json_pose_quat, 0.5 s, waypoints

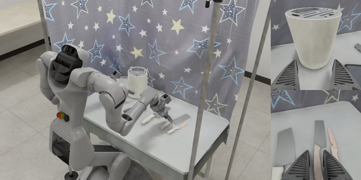R 576 -175 39, 51 -14 -84, -25 -97 1, 46. L 632 234 77, 76 -20 -62, -26 -97 0, 119. Camera -765 -996 1345, 63 53 -56, 64 -77 0
{"right": {"position": [0.576, -0.175, 0.039], "rotation": [0.041, 0.953, -0.120, 0.275], "gripper": 0.046}, "left": {"position": [0.632, 0.234, 0.077], "rotation": [0.058, 0.891, -0.117, 0.434], "gripper": 0.119}}

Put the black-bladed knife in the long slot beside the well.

{"right": {"position": [0.576, -0.177, 0.022], "rotation": [0.041, 0.953, -0.123, 0.274]}, "left": {"rotation": [0.058, 0.891, -0.117, 0.435], "gripper": 0.120}}
